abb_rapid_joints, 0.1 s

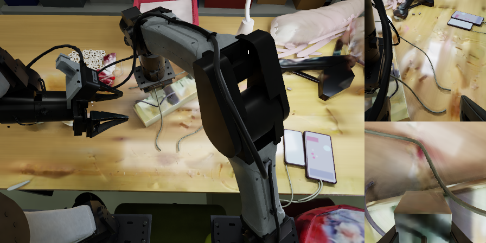R joints 35 125 106 -59 2 10, 392 84 78, 19 9 -98, 42 -91 0, 36. L joints 27 84 61 -84 64 108, 244 137 204, 30 -85 -43, -94 -33 0, 64. Camera 19 -5 559, 47 1 -88, 1 -100 0
T_ROB_R: MoveAbsJ [35.2,125.3,106.3,-59.4,2.2,9.6], vmax, fine, tool0;
T_ROB_R: g_MoveTo 36.5;
T_ROB_L: MoveAbsJ [27.2,83.5,60.9,-83.6,63.7,108.0], vmax, fine, tool0;
T_ROB_L: g_MoveTo 63.8;

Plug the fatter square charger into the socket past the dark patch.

T_ROB_R: MoveAbsJ [34.9,125.9,102.7,-55.5,1.8,9.3], vmax, fine, tool0;
T_ROB_R: g_MoveTo 0.0;
T_ROB_L: g_MoveTo 65.1;
